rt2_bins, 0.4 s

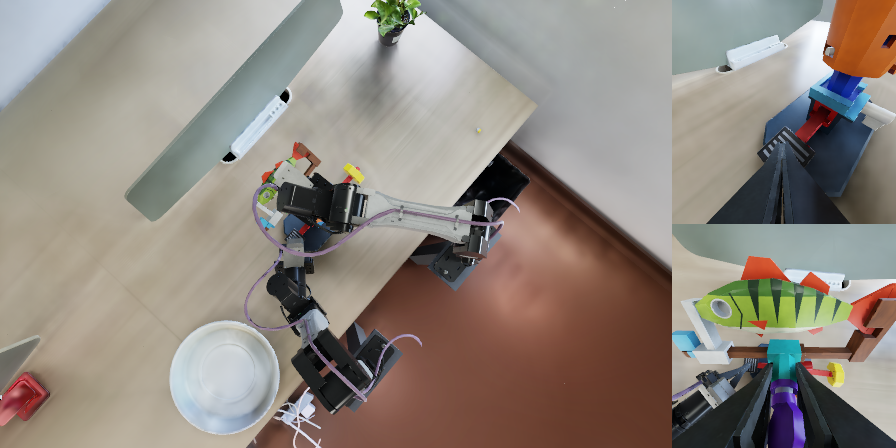R 412 -18 244, 52 2 -85, 10 -99 3, 22. L 372 80 58, 64 -62 -45, -71 -71 -3, 0. Camera 240 50 1176, 7 -7 -100, -75 -66 0

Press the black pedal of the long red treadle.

0 134 128 124 130 153 127 223 128 128 128 128 128 128 255
